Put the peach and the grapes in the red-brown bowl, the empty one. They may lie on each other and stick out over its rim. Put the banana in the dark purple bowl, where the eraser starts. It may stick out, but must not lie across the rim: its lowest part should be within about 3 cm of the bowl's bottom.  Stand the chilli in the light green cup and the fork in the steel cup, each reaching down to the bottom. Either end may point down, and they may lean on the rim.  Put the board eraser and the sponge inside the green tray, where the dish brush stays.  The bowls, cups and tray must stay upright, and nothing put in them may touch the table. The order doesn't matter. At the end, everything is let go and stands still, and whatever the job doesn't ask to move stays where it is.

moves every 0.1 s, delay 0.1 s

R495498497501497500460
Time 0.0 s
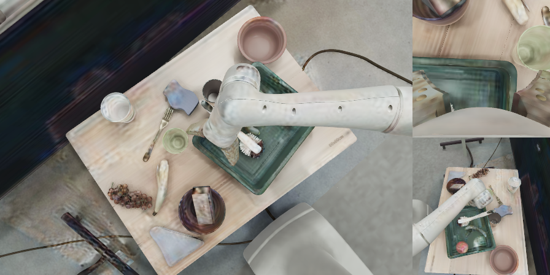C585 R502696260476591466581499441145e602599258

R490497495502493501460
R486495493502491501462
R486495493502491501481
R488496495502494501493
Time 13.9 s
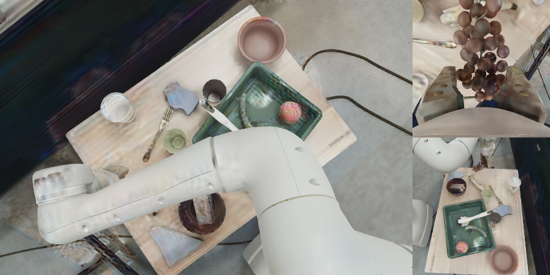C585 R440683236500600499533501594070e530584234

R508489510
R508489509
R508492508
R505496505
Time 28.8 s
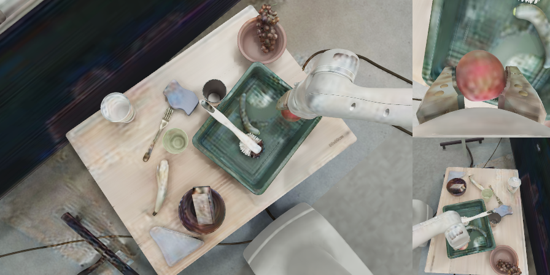C585 R564699290500600500595500467066e629579244

R495486510
R495486510
R496486510
R495486510
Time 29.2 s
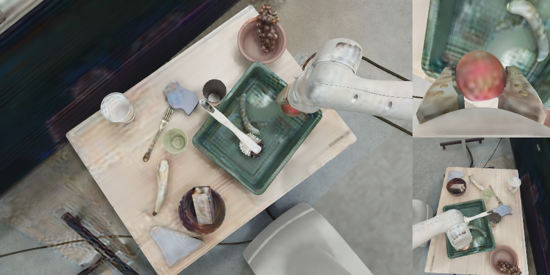C585 R563694294500600500595500467066e628578244

R496486510
R496489508
R497491510
R497491511
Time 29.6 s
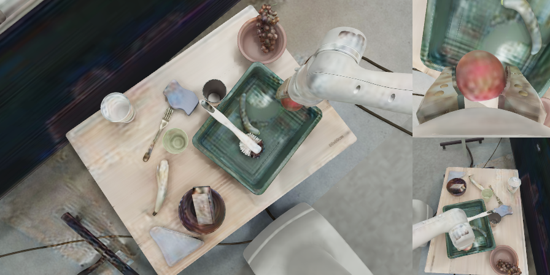C585 R562690297500600500595500467066e627577244

R496490513
R496491513
R496491513
R496492512
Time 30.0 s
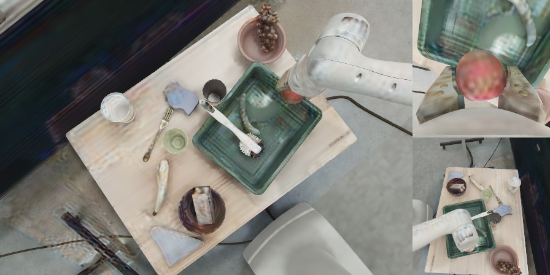C585 R561686302500600500595500467066e625577245

R497495507
R498498502
hold
hold
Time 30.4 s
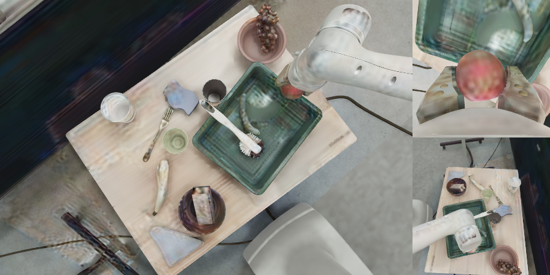C585 R561685304500600500595500467066e623578246

R496500506500502500490
R494500511500504500490
R492502512500504500490
R492502512500504500490
R493502512500504500490
